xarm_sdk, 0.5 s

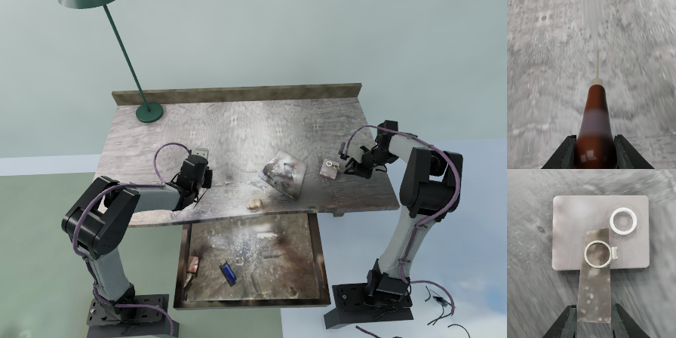R 420 -371 54, 27 41 -87, 89 -44 6, 20. L 437 160 75, 83 -5 -56, -13 -99 -11, 21. Camera -135 1 884, 57 -3 -82, -5 -100 0
right.set_servo_cartesian([420.0, -371.1, 53.8, 175.8, -29.2, 65.7])
right.set_gripper_position(189)
left.set_servo_cartesian([436.6, 160.3, 75.5, -169.4, -55.1, -16.4])
left.set_gripper_position(202)

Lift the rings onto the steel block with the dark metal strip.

right.set_servo_cartesian([416.7, -370.9, 46.5, 177.2, -27.9, 65.0])
right.set_gripper_position(0)
left.set_servo_cartesian([443.8, 235.2, 77.2, -173.5, -61.1, 6.0])
left.set_gripper_position(0)
